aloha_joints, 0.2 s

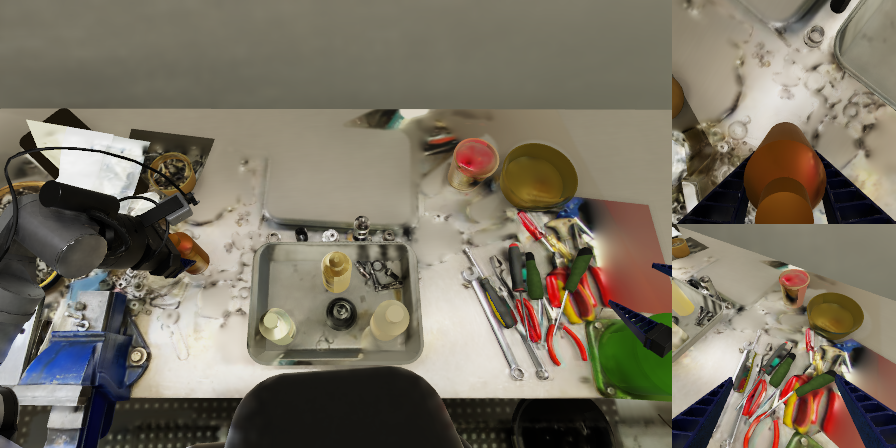R joints 83 -74 -66 -96 17 -61 2, 247 -510 235, 70 42 -58, 51 -86 -1, 103. L joints -38 70 -19 -107 83 84 109, 402 255 106, 21 -31 -93, -82 -57 0, 56. Camera 145 -24 866, 36 -3 -93, -8 -100 0
[-0.668, 1.226, -0.326, -1.863, 1.451, 1.458, 1.902, 0.54, 1.455, -1.289, -1.148, -1.668, 0.300, -1.062, 0.037, 1.00]

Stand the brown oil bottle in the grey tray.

[-0.696, 1.242, -0.310, -1.865, 1.476, 1.486, 1.895, 0.15, 1.455, -1.289, -1.148, -1.668, 0.300, -1.062, 0.037, 1.00]
